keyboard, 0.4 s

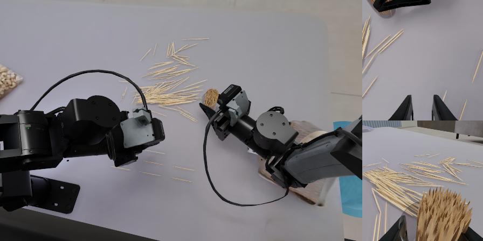R 23 512 248, -69 14 71, 72 0 70, 39. L -112 480 146, 60 76 24, 23 11 -97, 20. Camera 550, -9 93 36, 100 10 0

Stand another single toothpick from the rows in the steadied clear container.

R> x8 L> a65 f39 s42 k4 e12 j26
